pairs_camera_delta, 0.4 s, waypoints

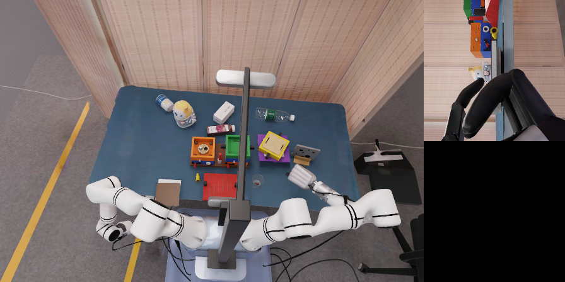R 396 169 1224, 5 25 97, -86 -48 17, 29, tips -17 92 122, -33 117 147, -32 73 91, -46 74 76, -62 80 65. L -235 333 1290, 49 -75 44, -1 50 87, 30, tips 17 90 119, 41 117 147, 35 74 84, 48 75 70, 64 78 60. Camera 1301, 1 -49 -87

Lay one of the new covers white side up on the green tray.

R: position x=+0 y=+0 z=+0 rotation rx=+0.0 ry=-0.1 rz=+0.0 grip=+6 thumb thumb_x=+0 thumb_y=+0 thumb_z=+0 index index_x=+0 index_y=+0 index_z=+0 middle middle_x=+0 middle_y=+0 middle_z=+0 | L: position x=+15 y=-22 z=+12 rotation rx=+0.0 ry=+0.7 rz=+0.2 grip=-3 thumb thumb_x=+0 thumb_y=+0 thumb_z=+0 index index_x=+0 index_y=+0 index_z=+0 little little_x=+0 little_y=+0 little_z=+0
